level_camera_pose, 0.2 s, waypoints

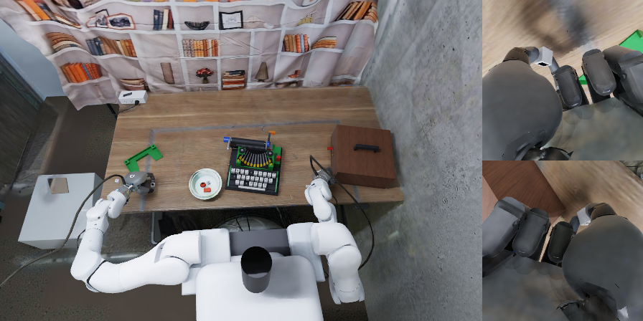R 376 1277 538, 53 83 -16, -25 -2 -97, 15, tips -44 -152 231, -44 -176 231, -14 -138 140, 5 -143 133, 20 -150 124. L -446 1301 563, 23 97 5, -24 0 97, 14, tips -61 156 217, -62 179 218, -32 150 130, -9 154 129, 2 168 111. Camera 1332, -1 88 47, 100 1 0
R594819384553583484475498403015t500500500i500500500m500500500r500500500l500500500 L389825391523597505476500597014t500500500i500500500m500500500r500500500l500500500

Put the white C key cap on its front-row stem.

R592815389541591489473500404009i500499500 L396824396508600501480501598008
